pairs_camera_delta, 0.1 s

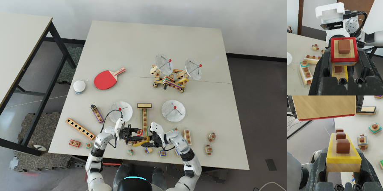R 0 242 855, -90 24 36, 17 -59 79, 31. L -5 191 801, 98 1 -18, -14 68 -72, 31. Camera 1050, 1 -47 -88

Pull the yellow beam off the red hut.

R: position x=+0 y=+0 z=+0 rotation rx=+0.1 ry=+0.0 rz=+0.1 grip=-31 | L: position x=-1 y=-2 z=+3 rotation rx=+0.2 ry=-0.6 rz=+0.3 grip=-31
